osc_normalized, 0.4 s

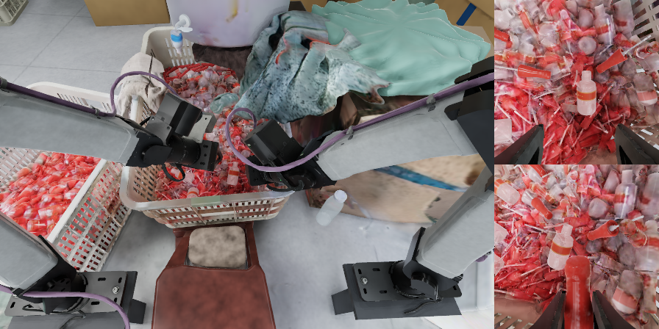R 273 -41 384, 56 27 -79, 25 -95 -16, 18. L 302 76 397, 46 -42 -79, -39 -89 25, 49. Camera -77 13 912, 56 -5 -82, -4 -100 3

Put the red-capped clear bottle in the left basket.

[-0.002, -0.039, 0.036, 0.180, -0.015, -0.062, 1.00, -0.004, -0.102, -0.207, 0.000, 0.017, -0.003, -0.12]
